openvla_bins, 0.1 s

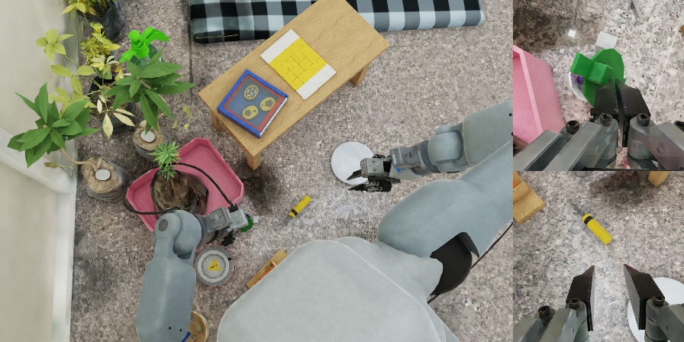R 241 33 1288, -57 26 78, -10 -96 25, 26. L -41 148 1362, 43 5 90, 37 90 -23, 2. Camera 1436, 0 -25 -97

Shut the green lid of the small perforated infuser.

128 128 128 128 128 128 65 128 127 130 128 128 128 6
